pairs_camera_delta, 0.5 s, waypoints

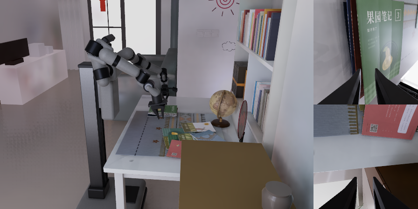R 22 70 1534, 18 93 32, 98 -14 -16, 21. L 73 -41 2346, 3 91 -42, -11 -42 -90, 19. Camera 845, 0 -94 -34

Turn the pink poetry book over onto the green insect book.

R: position x=+0 y=+0 z=+0 rotation rx=+0.1 ry=+0.0 rz=+0.0 grip=+2 | L: position x=+2 y=-60 z=+24 rotation rx=+12.6 ry=-0.8 rz=-2.1 grip=+3
